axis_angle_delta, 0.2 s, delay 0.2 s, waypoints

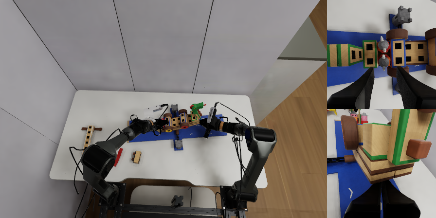R 389 -146 88, 37 84 -41, 93 -30 23, 0. L 347 80 130, 41 -34 -85, 7 -91 40, 36. Camera -82 42 1089, 48 1 -88, 2 -100 0

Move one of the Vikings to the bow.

right position: 0.0 0.0 0.0; rotation: 0.63 -0.62 0.47 0.4
left position: 1.5 -0.9 -2.8; rotation: -0.61 0.00 -0.79 0.3; gripper: 3.5
